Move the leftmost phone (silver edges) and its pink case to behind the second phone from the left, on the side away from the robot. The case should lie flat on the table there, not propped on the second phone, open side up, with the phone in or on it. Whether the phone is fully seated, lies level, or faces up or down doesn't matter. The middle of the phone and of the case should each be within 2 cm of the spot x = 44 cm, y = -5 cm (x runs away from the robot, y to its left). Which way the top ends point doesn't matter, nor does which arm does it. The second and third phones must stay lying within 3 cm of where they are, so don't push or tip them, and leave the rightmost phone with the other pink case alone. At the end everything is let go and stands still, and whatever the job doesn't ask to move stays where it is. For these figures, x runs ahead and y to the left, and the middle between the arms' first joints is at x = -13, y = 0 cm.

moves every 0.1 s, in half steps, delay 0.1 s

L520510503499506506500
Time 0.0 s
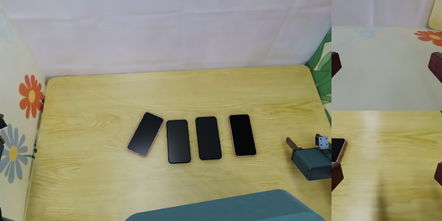C566 R606697314487562577599504513086e635683194 L400638316483537591509593464086e418684242

L538514506498512512500
L564526508496524524500
L583536511495534534500
L585542512492536535500
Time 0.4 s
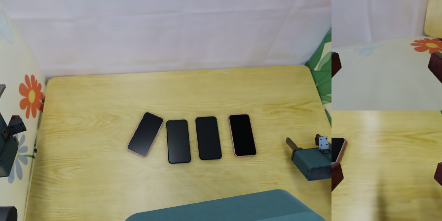C566 R606697314487562577599504513086e635683194 L415644318494539592486591461086e418687237

L581540511492538537500
L577538510492540537500
L573536510492540537500
L569534511494540538500
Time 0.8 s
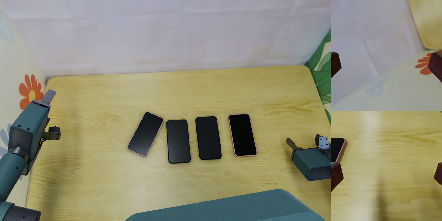C566 R606697314487562577599504513086e635683194 L433654320511546588450579465086e413688232

L565534511494540538500
L563536510494538538500
L565534511494538538500
L563536510492540537500
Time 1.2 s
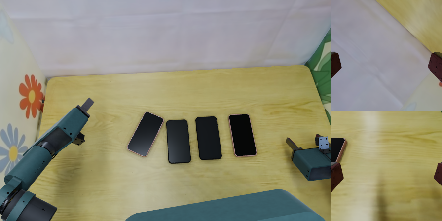C566 R606697314487562577599504513086e635683194 L449663322523556580421558481086e408686236

L563536512494540538500
L565538512494540538500
L563542512494540538500
L565548512494538538500
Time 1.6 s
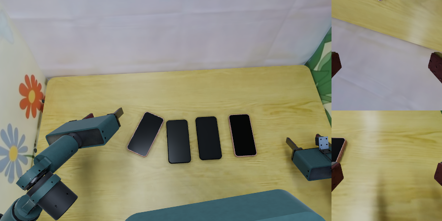C566 R606697314487562577599504513086e635683194 L464673323528569567405532507086e407680245

L567554513492538537500
L569564513492540537500
L570572515494540538500
L557580513496526526500
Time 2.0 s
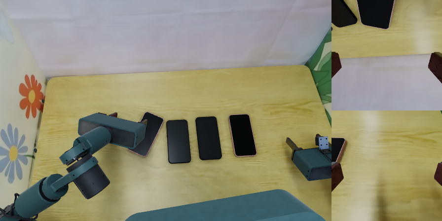C566 R606697314487562577599504513086e635683194 L479689325525581553407505536086e411676252

L543584511500514514500
L523570506501508506500
L505548505
L497532506
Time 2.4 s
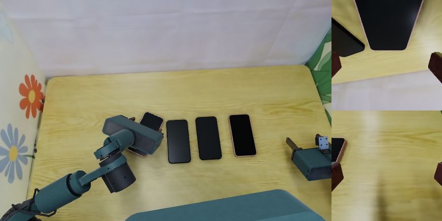C566 R606697314487562577599504513086e635683194 L486704326524583551410501543086e414676252

L495522505
L495508505
L495498505
L497494506
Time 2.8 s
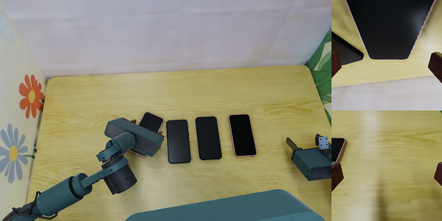C566 R606697314487562577599504513086e635683194 L486707326524583550409501542086e414677250

L497496506
L495496505
L497496504
hold
hold
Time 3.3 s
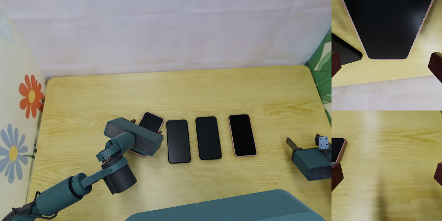C566 R606697314487562577599504513086e635683194 L486707326524583551409500542086e413678250

L496520499500498500500
L494540499
L496542497
L500534500
L500522500
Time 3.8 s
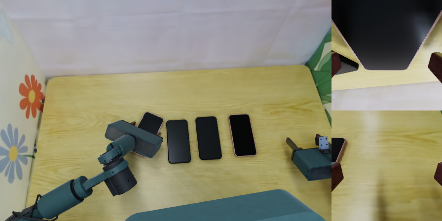C566 R606697314487562577599504513086e635683194 L485715326524582551409500542086e413679247

L500514498
L500506500
hold
hold
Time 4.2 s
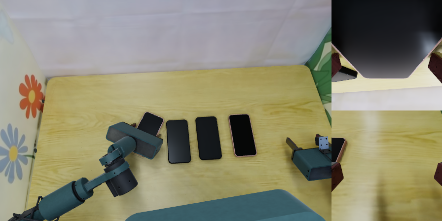C566 R606697314487562577599504513086e635683194 L485716326524582551409500542086e413680246

hold
L500500498500498500460
L500500500500498500460
L500500500500500500460
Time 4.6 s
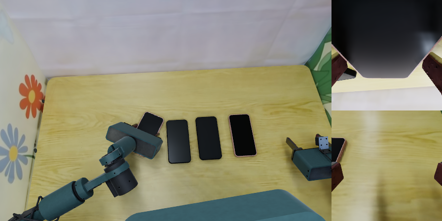C566 R606697314487562577599504513086e635683194 L485716326523582552409500541073e413680246

L500500500500500500460
L500500500500500500460
L500482500
L500464500
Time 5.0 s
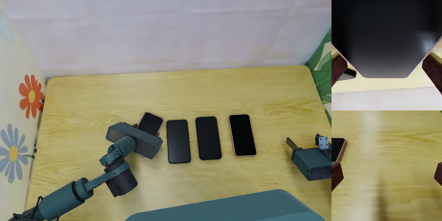C566 R606697314487562577599504513086e635683194 L485716326523583551409500541073e413679247

L500460500
L502462500
L502478500
L500494500
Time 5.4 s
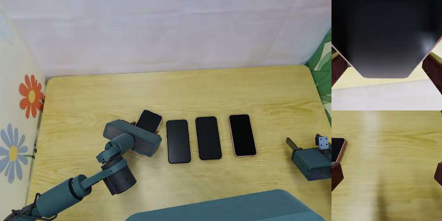C566 R606697314487562577599504513086e635683194 L485709326523583551409500541073e413678249

hold
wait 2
L513498520500498500490
L526496541500496500490
L542494566500492500490
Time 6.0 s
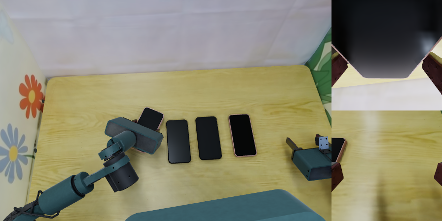C566 R606697314487562577599504513086e635683194 L487709330522583551408500540073e418675253

L555494586500488500490
L564492595502488500490
L567492598502488500490
L561502589500490500490
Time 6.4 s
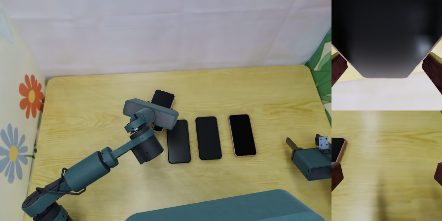C566 R606697314487562577599504513086e635683194 L499709350516583553405500530073e434665262

L558510580500494498490
L537520548
L514532516
L503530505
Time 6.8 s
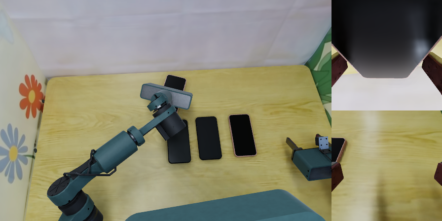C566 R606697314487562577599504513086e635683194 L507713361516583554404501527073e449654265

L502518500
L502510500
L500508500
L500504500
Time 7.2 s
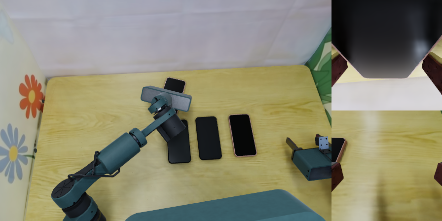C566 R606697314487562577599504513086e635683194 L507716362516583554404501527073e450655264

hold
hold
hold
L500500500500500500514
L500500500500500500513
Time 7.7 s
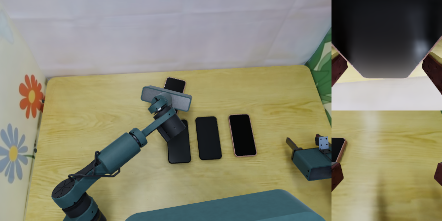C566 R606697314487562577599504513086e635683194 L507716362516583554404501527077e450655264

L500500500500500500509
hold
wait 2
L500476498
L499450496
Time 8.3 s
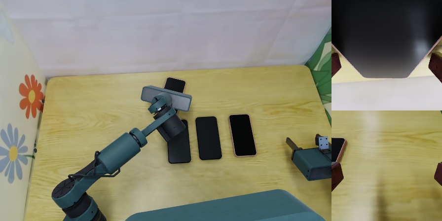C566 R606697314487562577599504513086e635683194 L507715361516583553404500528087e448656264

L488444464
L477446429
L474474435
L482492450
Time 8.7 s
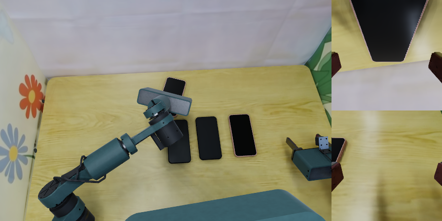C566 R606697314487562577599504513086e635683194 L505703350516582554404500528087e440660264

L490498474
L497502495
hold
hold
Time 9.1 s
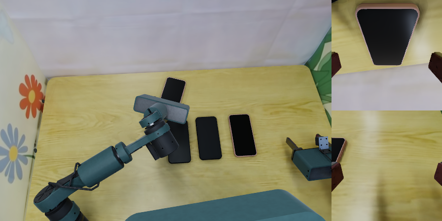C566 R606697314487562577599504513086e635683194 L504704347516583554404500528087e437664263

hold
hold
hold
hold
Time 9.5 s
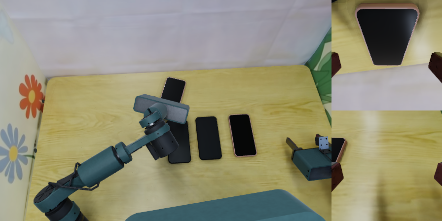C566 R606697314487562577599504513086e635683194 L504704347516583554404500528087e437664263

hold
hold
hold
hold
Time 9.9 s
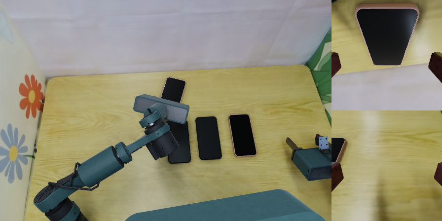C566 R606697314487562577599504513086e635683194 L504704347516583554404500528087e437664263

hold
hold
hold
hold
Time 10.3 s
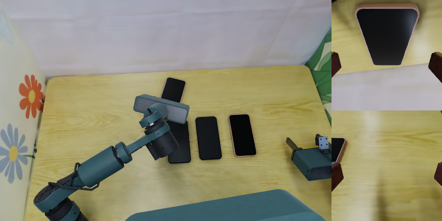C566 R606697314487562577599504513086e635683194 L504704347516583554404500528087e437664263

done
